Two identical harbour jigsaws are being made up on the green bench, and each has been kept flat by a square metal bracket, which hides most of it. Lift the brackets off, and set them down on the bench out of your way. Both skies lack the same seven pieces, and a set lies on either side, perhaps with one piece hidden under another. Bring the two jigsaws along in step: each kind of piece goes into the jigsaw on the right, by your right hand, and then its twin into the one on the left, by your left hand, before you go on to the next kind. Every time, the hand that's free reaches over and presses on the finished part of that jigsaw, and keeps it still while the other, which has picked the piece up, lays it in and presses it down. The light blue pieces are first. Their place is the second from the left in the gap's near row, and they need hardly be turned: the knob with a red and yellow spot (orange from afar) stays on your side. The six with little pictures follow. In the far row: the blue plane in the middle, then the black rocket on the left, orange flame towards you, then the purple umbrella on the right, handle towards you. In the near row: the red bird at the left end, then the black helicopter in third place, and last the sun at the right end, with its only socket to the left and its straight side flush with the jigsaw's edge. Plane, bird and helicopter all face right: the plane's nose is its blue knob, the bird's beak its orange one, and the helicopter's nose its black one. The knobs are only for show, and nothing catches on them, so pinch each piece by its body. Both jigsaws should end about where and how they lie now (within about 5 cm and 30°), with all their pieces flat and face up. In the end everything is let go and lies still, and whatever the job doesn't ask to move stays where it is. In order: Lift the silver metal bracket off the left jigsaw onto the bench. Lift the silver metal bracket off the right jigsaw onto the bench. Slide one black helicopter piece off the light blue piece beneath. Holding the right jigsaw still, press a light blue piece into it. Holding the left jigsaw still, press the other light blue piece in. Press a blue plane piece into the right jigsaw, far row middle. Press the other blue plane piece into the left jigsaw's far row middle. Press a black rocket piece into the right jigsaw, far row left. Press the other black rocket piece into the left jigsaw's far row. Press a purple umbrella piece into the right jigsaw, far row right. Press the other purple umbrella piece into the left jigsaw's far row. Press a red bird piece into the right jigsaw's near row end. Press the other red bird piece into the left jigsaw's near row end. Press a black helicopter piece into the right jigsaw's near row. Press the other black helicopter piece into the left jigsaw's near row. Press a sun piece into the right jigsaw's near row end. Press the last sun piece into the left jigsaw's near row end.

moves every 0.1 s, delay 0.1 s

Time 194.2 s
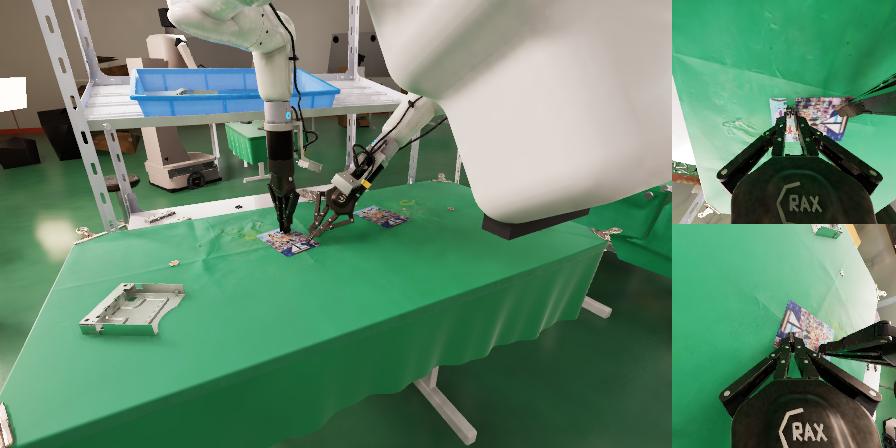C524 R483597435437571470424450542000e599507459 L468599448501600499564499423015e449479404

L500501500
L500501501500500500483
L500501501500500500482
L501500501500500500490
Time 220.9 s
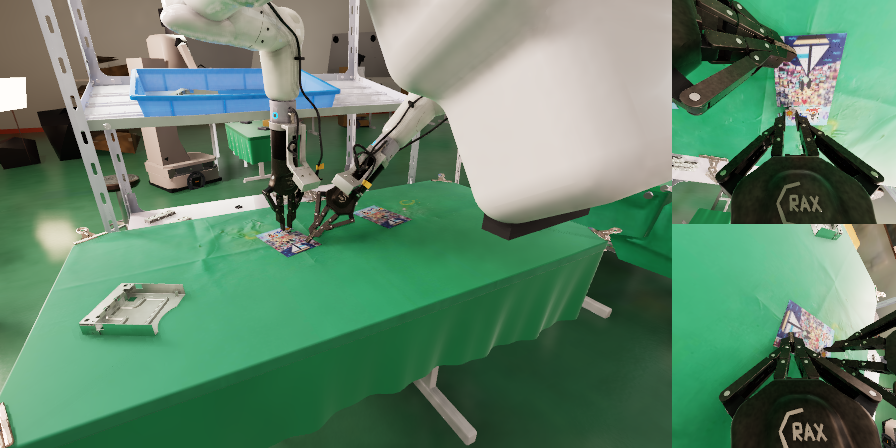C524 R483597435436571470424450542000e599506459 L467598452495600506423500436017e448479402

L507500503
L504501502
L503502502
L503501501
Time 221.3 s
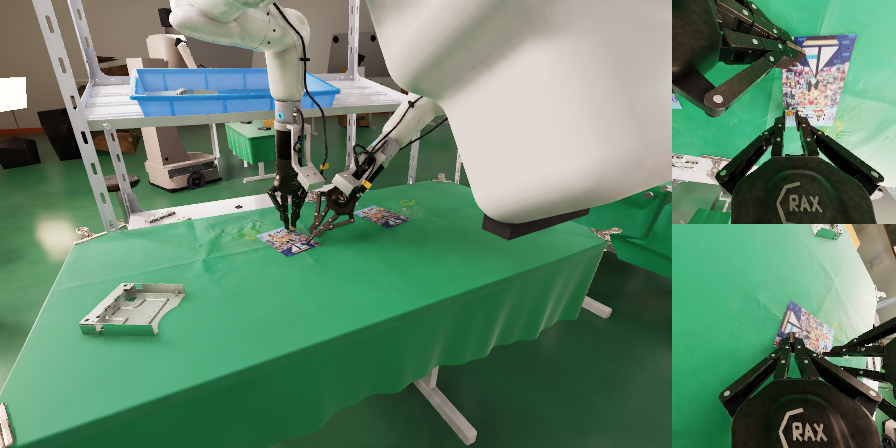C524 R483597435436571470424450542000e599506459 L469598454495600506424499436017e450480404

L502501501
hold
hold
hold
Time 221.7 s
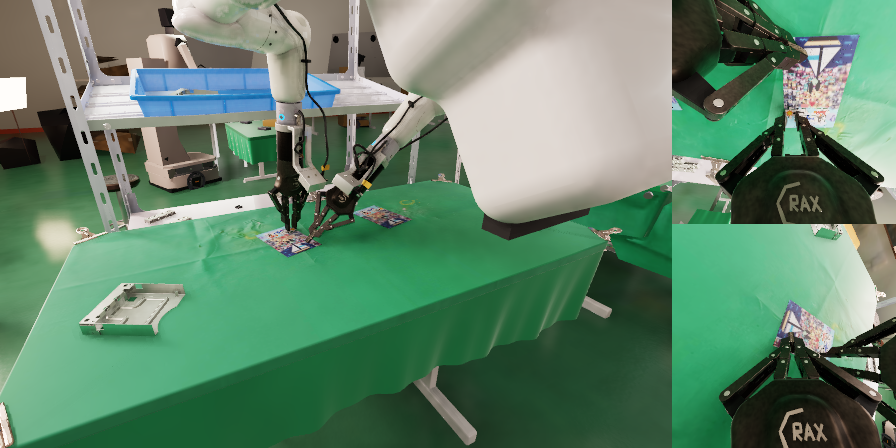C524 R483597435436571470424450542000e599506459 L470599454494600505424499436017e451480405

hold
hold
hold
hold
hold
L501499501
L501499502
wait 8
L501500499
hold
hold
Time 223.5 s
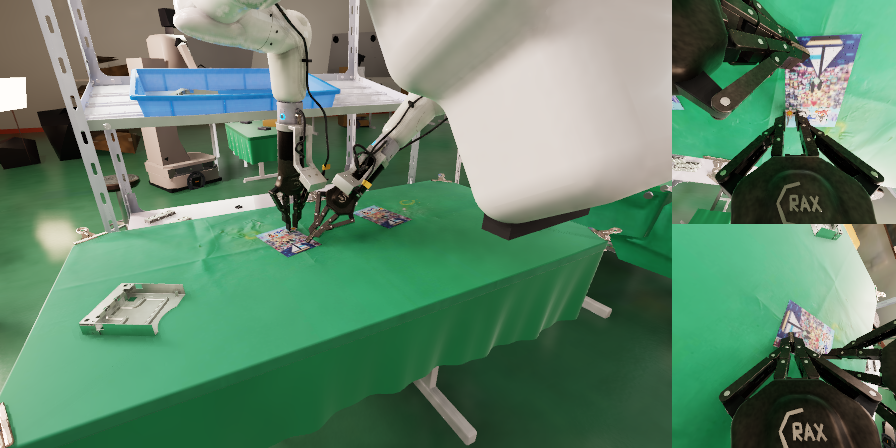C524 R483597435436571470424450542000e599506459 L470598454495600506423499436017e451480405

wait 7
L499500500
L498500500
hold
hold
hold
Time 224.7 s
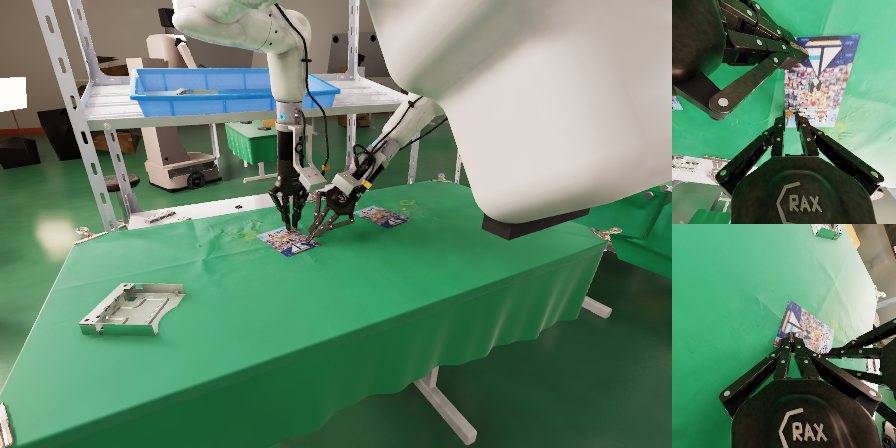C524 R483597435436571470424450542000e599506459 L470598454495600506423499436017e451480405

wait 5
L500500500501499500514
L500500500501499500507
L500501501
L501502501
